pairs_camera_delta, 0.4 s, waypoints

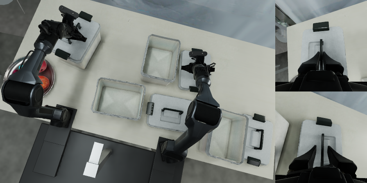R 321 -136 1005, 19 -24 95, 98 9 -17, 33. L -302 -286 871, 0 -28 96, 88 45 13, 9. Camera 981, 7 -23 -97

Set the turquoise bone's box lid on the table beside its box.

R: position x=+1 y=-1 z=-10 rotation rx=-0.7 ry=+0.4 rz=-0.4 grip=+1 | L: position x=+0 y=-3 z=-10 grip=-9
